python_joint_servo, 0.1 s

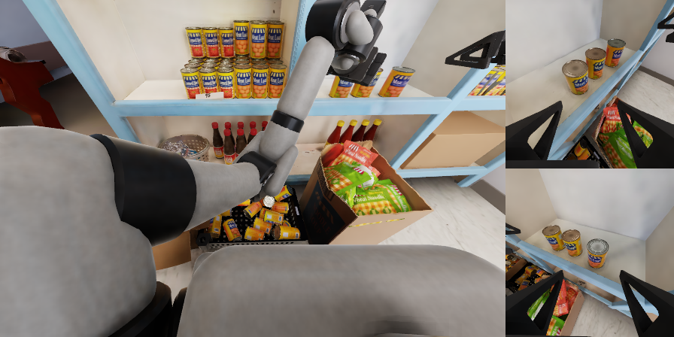R joints -61 84 -32 -74 66 27 -57, 560 -487 143, 79 43 -44, 48 -88 0, 89. L joints -32 -33 -26 -106 15 87 12, 558 -214 104, 66 -60 -46, -67 -74 0, 89. Torso joints 21. Base. Camera 63 61 234, 70 -1 -72, -1 -100 1
right.servo_j([-1.059, 1.467, -0.552, -1.296, 1.149, 0.472, -0.989])
right.gripper.move(0.089)
left.servo_j([-0.564, -0.571, -0.460, -1.850, 0.266, 1.515, 0.203])
left.gripper.move(0.089)
torso.move(0.021)
base.move(0.000, 0.000, 0.000)

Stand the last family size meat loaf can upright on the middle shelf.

right.gripper.move(0.090)
left.servo_j([-0.547, -0.583, -0.474, -1.870, 0.266, 1.534, 0.220])
left.gripper.move(0.090)
base.move(0.000, 0.000, 0.001)
